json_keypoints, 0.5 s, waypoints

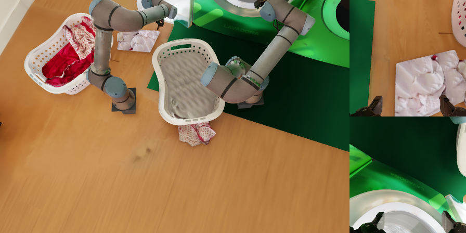R 330 -434 614, 43 1 -90, -14 99 -5, 87. L 553 220 199, -17 30 -94, 43 88 21, 88. Camera -596 58 1703, 29 2 -96, -4 -100 -3
{"right": {"points": [278.2, -435.0, 721.8, 337.4, -486.6, 616.4, 322.8, -380.5, 610.8]}, "left": {"points": [573.3, 184.0, 311.4, 575.9, 267.8, 210.1, 530.1, 173.0, 187.7]}}

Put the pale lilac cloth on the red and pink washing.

{"right": {"points": [306.4, -295.7, 667.6, 368.9, -322.1, 555.0, 319.0, -227.1, 556.1]}, "left": {"points": [571.2, 182.2, 172.0, 566.2, 253.8, 67.8, 531.7, 183.1, 51.8]}}
